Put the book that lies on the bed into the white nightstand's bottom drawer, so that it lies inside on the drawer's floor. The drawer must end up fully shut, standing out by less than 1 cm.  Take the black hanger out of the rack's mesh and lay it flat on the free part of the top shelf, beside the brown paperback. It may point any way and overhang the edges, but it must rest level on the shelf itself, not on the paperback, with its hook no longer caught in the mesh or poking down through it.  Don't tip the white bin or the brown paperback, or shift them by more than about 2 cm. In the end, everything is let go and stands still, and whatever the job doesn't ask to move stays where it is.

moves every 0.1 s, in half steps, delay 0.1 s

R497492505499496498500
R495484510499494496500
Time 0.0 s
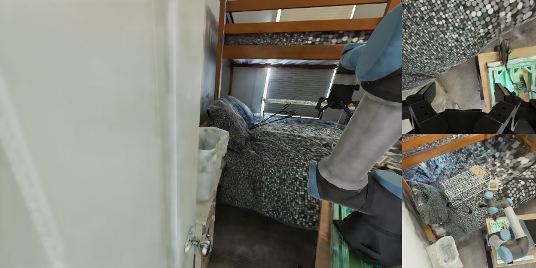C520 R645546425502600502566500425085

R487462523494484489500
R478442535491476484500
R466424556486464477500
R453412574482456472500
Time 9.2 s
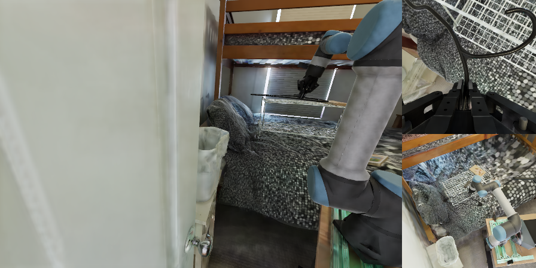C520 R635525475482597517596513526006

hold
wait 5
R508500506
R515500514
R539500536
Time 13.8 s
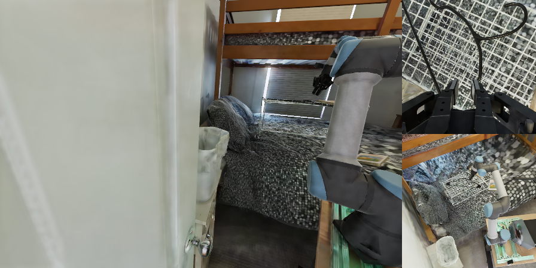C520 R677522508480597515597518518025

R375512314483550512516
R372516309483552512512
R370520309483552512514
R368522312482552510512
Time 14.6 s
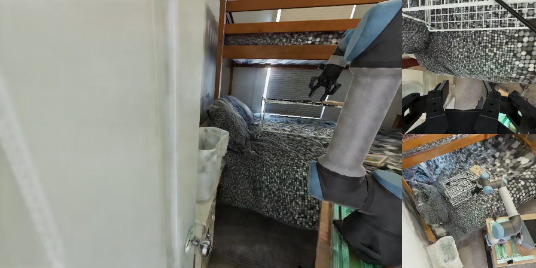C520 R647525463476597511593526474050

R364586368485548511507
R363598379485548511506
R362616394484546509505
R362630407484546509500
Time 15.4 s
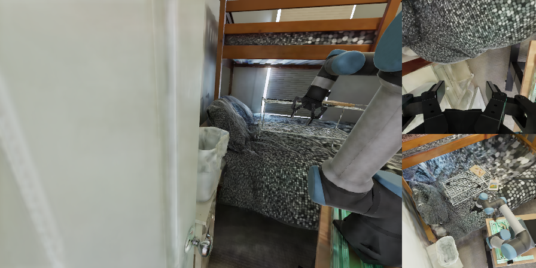C520 R614551436472596508573527437060

R355674443487544511500
R355674443487544511500
R355676443484544509500
R355676443484544509500
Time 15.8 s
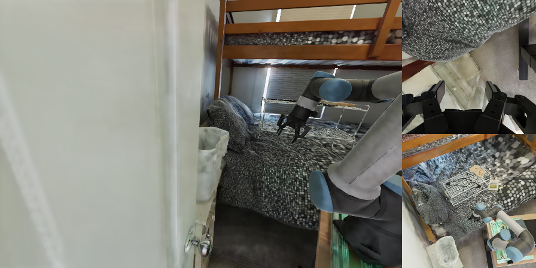C520 R597572430470595508559525423060

R355676443484544509500
R357676444484544509500
R360678445485544511500
R363678448485544511500
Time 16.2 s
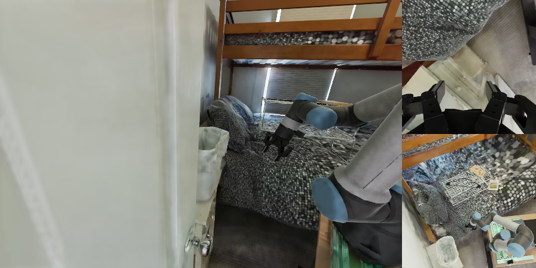C520 R580593424468594508542522412060

R369680453485546511500
R372680458483548512500
R380682462483548512500
R386682468483550512500
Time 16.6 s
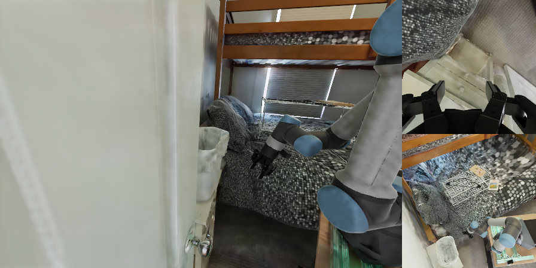C520 R565615419465593509524518405060

R393684474483550512500
R398686479481552513500
R402686484481552513500
R403688488481554513500
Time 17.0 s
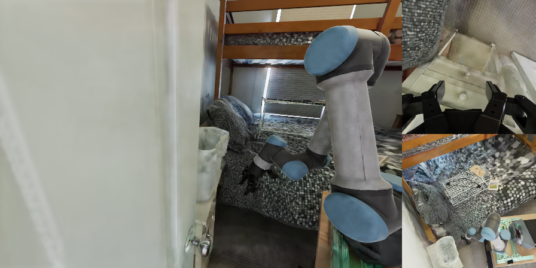C520 R550639416462592510500510401060

R413674491482550510500
R422660492484546509500
R439628495488536508500
R452598495492526507500
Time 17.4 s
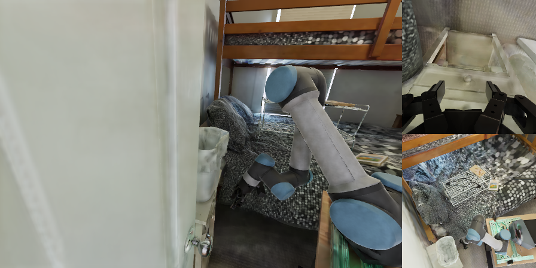C520 R541657415460591511481503402060

R470564497495518504500
R480540498497510503500
R489522499
R493512498
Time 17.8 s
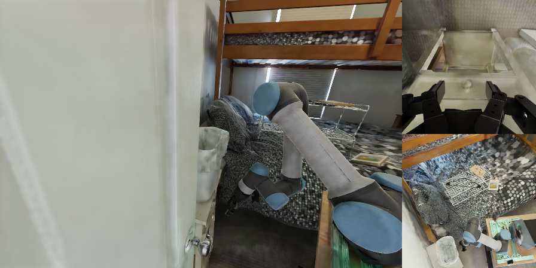C520 R537666415460591512472500404060

R496506499
R496504499
R496504499
hold
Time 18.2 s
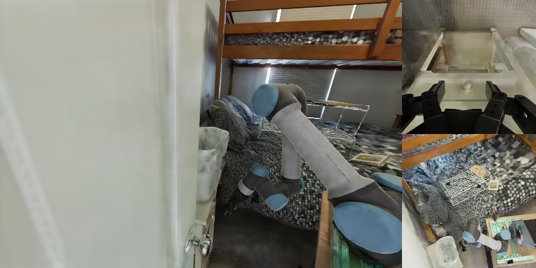C520 R537667415459591512471500404060

hold
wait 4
R494506502
R489514504
R473532509500498500493
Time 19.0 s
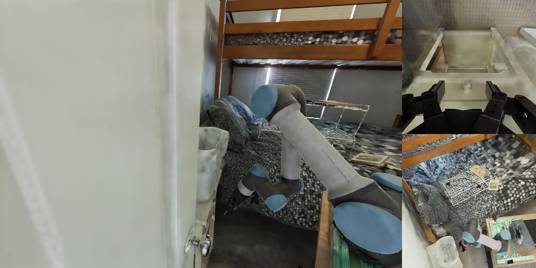C520 R536667415459591512472500404060

R461550511500498500493
R450566514501498502488
R442576517501498502488
R439576518501498502489
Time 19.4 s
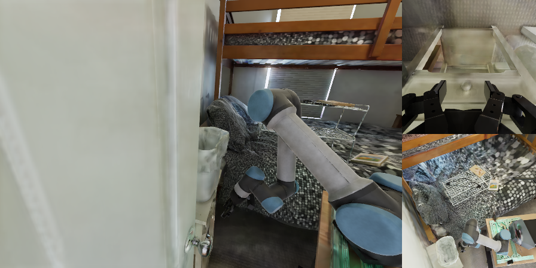C520 R532672416459590512472500404054

R439576518501498502492
R442564517501498502493
R447556513500500500495
R459540511500500500492
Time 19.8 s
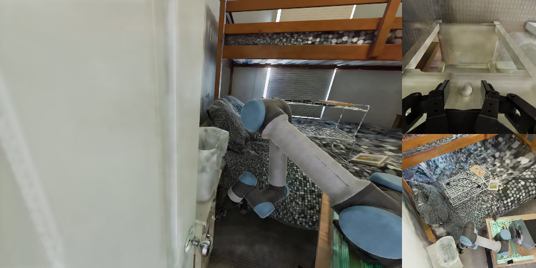C520 R525681418458590512473500404045

R469530508500500500493
R480520504500500500482
R488512502499500498483
R492508503499500498460
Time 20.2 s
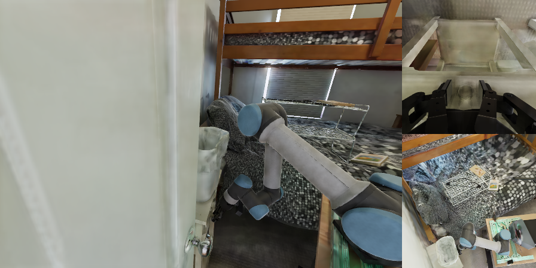C520 R520685419457590512473500404039

R496506501499500498462
R498504501499500498470
R500504500500500500474
R503498497500500500479
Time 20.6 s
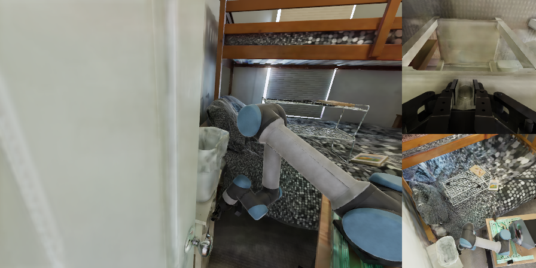C520 R519685420458590512474500404021

R505496496500500500479
R503496497500500500479
R501496497
R501496497
R501496497
R501496497
R501496497
R501496497
R499496498
R499496498
R499496498
R509496495
R519496494
R540496487
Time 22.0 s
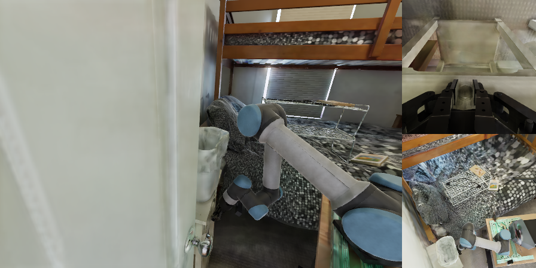C520 R520685419458590512473500404021

R560496482499500498490
R578496476
R592496472499500496490
R602496471497500492490
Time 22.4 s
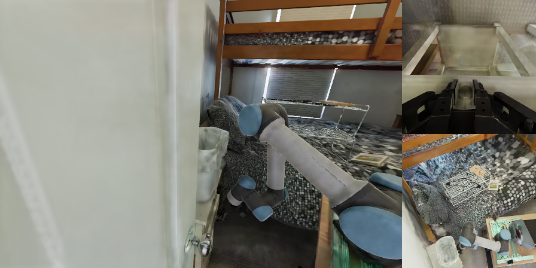C520 R527685418459590511473500404021

R608496469497500491490
R611496467496500487490
R613494467496500482490
R613494467494500477490
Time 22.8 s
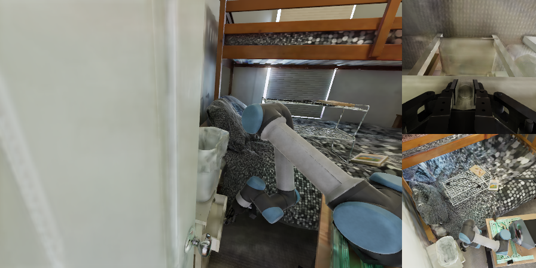C520 R541685413463592510473500404021

R615494466494500475490
R615496466492500471490
R615496466492500471490
R610496468491500472490
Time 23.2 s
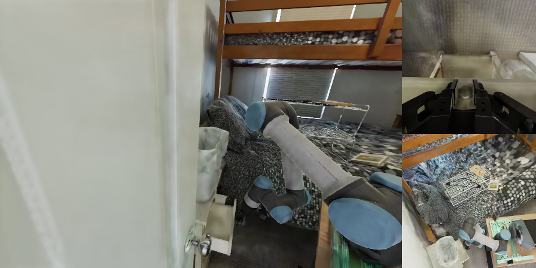C520 R552685410472596508473500404021

R602496471491500473490
R583496477492500477490
R565496481494500483490
R544496487496500489490
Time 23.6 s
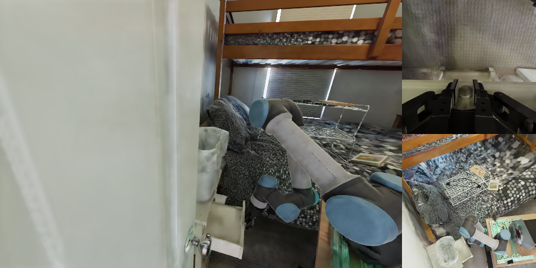C520 R564685407482598505473500404021

R531496492497500492490
R520496496498500494524
R515496495499500496524
R509496497499500498524
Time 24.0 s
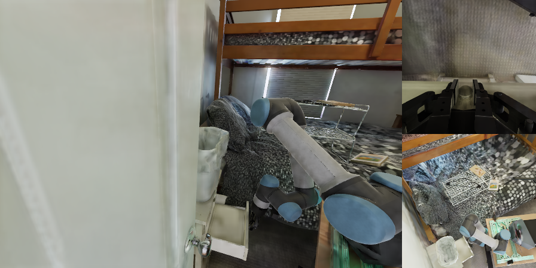C520 R568685406486599504474500404021

R508498497499502498524
R506498498499502498521
R504498501500502500506
R504498501
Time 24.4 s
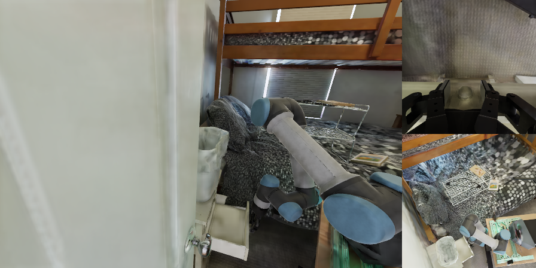C520 R569684405486599503473500404045

R502498499
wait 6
R501488502
R503478501
R508446499
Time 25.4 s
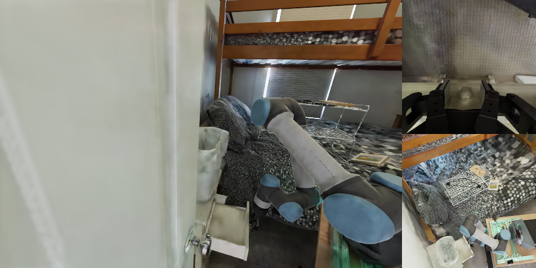C520 R569684405486599504473500404045

R512420498
R514384504504498499500
R515358508506496498500
R512330523511494496500
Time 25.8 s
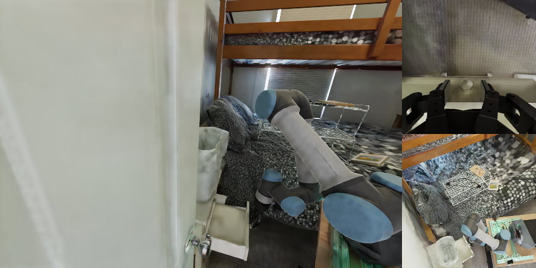C520 R570675406486599504473500404045

R508310537517492494500
R505298547521492493507
R503290554523490494507
R506290557525490494510
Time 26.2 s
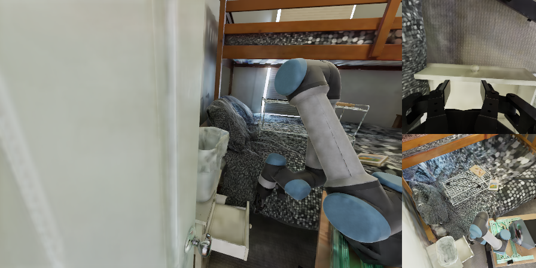C520 R571654410488599510475507403045

R511290558525488494510
R527302556527488493508
R542312556527488493505
R567332556527490493505
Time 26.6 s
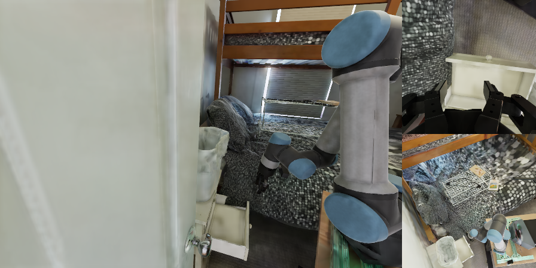C520 R572629417489597520480517404054

R585348554527490493500
R608368553525490494500
R626386549525490494500
R650406545523490494500
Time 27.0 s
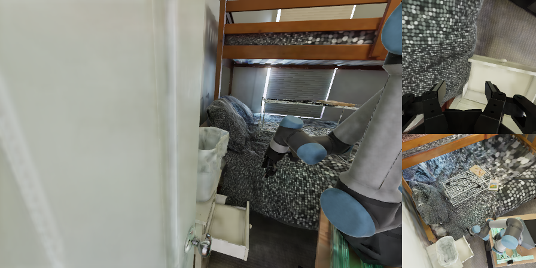C520 R582610424491595530485529405058

R668422544523490494500
R688438539523490494500
R702450539523490494500
R712458535525490494500
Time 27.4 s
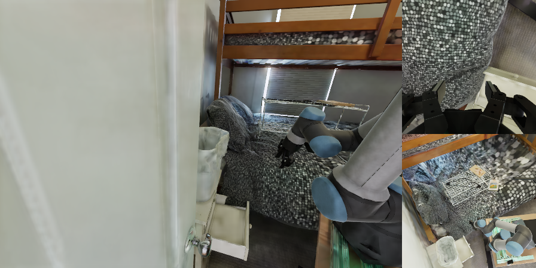C520 R601600429491592539489538408059

R716462536525490494500
R718466535525492494500
R720466535525492494500
R720470535525492494500
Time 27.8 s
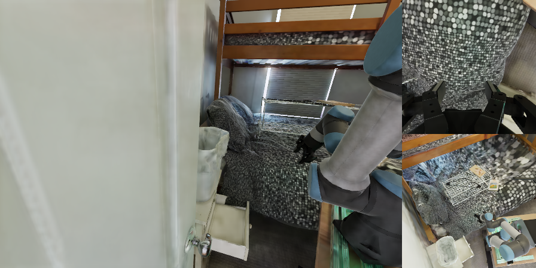C520 R627595434491587548494547412059

R723472536525490494500
R723474536525490494500
R725478537525490494500
R725482537525490494500
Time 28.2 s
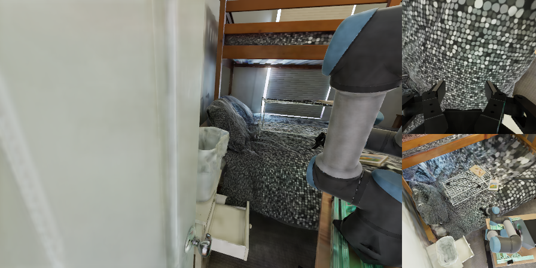C520 R653592439491582556498556417059

R723488538525490494500
R721494537523492494500
R716498536523492494500
R714502537523492494500
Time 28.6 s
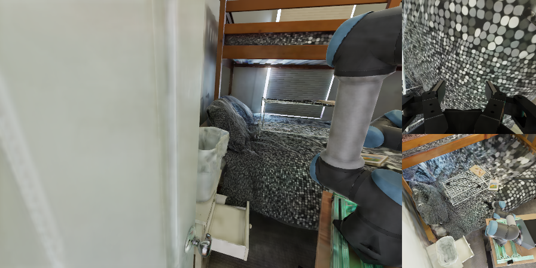C520 R679590443490576564502564424059

R712506537525490494500
R712510537525490494500
R710514538525490494500
R710520538525490494500
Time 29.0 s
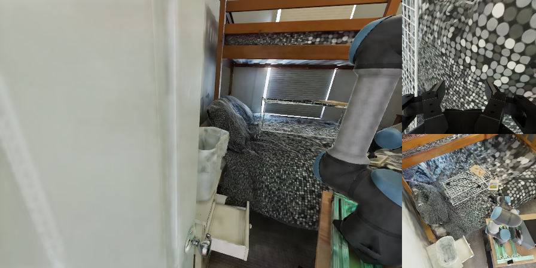C520 R704590448489570571507572431059

R710524536525490494500
R710528536523490494500
R708530537523490494500
R708530537523490494500
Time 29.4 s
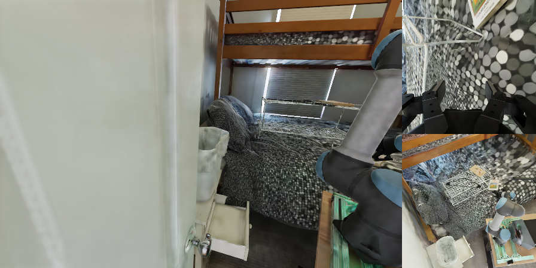C520 R728593453488562577511578439059

R708530537525492494500
R706530537525492494500
R706532537525492494500
R688530535522492495500
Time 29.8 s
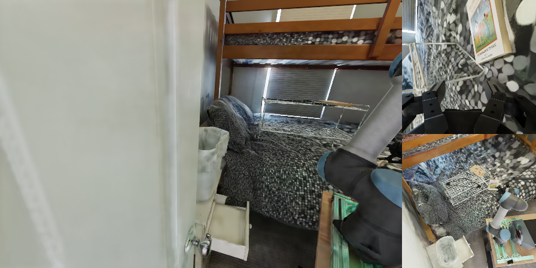C520 R753596457486554583515584448059

R670528530520492496500
R634522523516494497500
R601516517512494498500
R565512512508496499500
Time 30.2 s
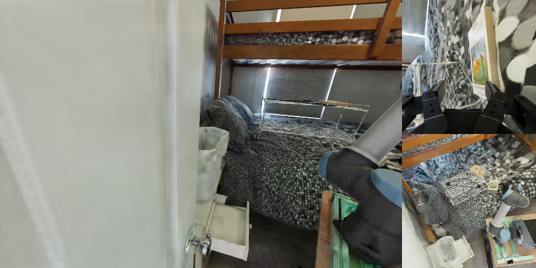C520 R773599461485547587518588455059

R540508508
R522506503
R511504503
R507504502
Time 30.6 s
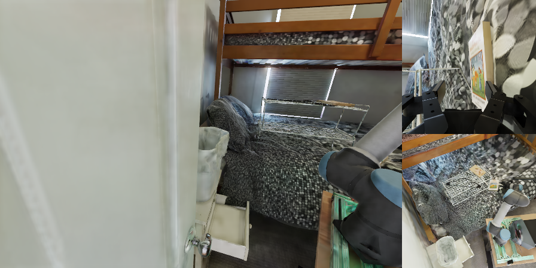C520 R779600462484545588519589458059

R504502501
R503502501
hold
hold
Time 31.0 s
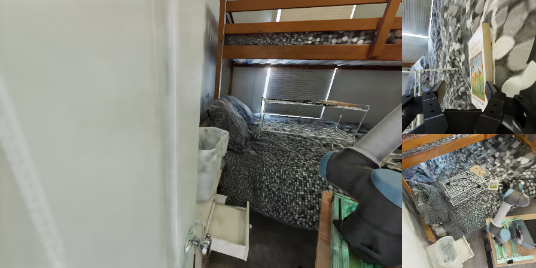C520 R780600462483545588519589458059

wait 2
R506506504
R513514508502500499500
R531530517504502499494
R544542525506502500494
R555554532508502499489
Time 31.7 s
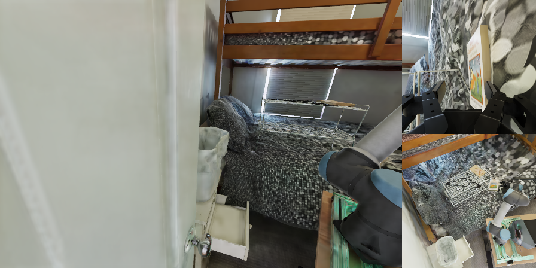C520 R782602463484544588519589459059

R561560537511502501489
R556558541511502501490
R548554543509502501493
R533542544506500500495
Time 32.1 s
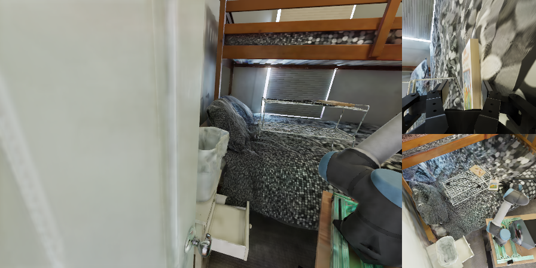C520 R789609467485541590518591462049

R518532542
R506524544
R499518542
R495516544
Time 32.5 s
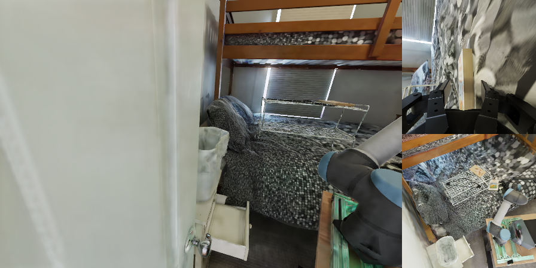C520 R792613472485539591518591464045

R492514545
R490514541
R490512535
R490510528500500500460
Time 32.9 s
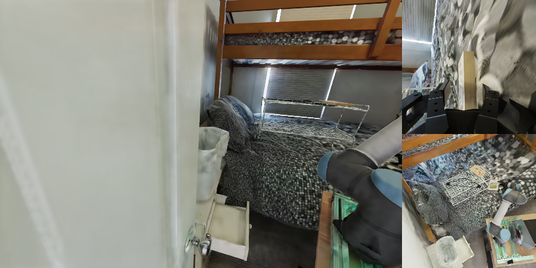C520 R792614476485539591519591464045

R492510521500500500460
R492508515500500500460
R495508510
R494506508498500501465
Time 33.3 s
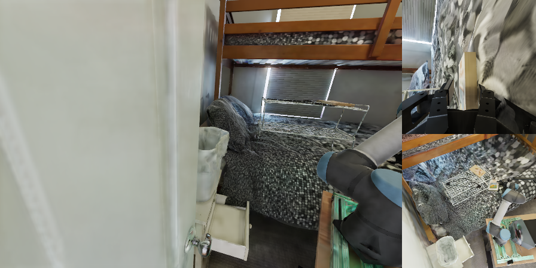C520 R791615479485539591519591464021

R496504506498500501479
R495504504499500503481
R495504504499500503481
R495504504498500501481
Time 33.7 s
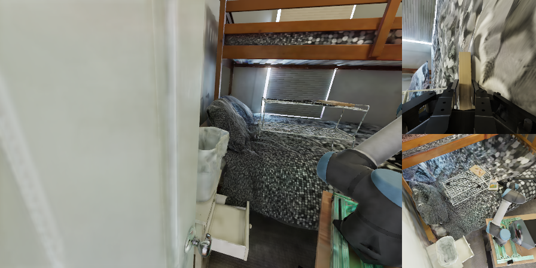C520 R791615479485539591519591464019

R495504504
R495506504
R495506504
R494504502
R494504502
R494504502
R497496499
R498486494
R501464485
R502444474
R488422443
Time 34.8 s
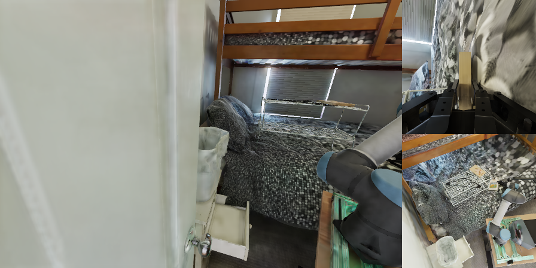C520 R791613479485539591519591464018

R474402414
R450398388
R432400371499498498490
R403416359499494496490
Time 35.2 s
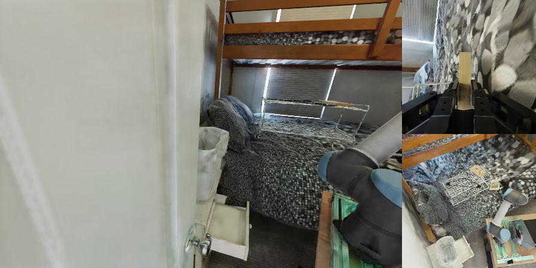C520 R789604470485539591518591463017

R382434352498492494490
R364450349495490491490
R351462347494490489490
R339470355492488488490
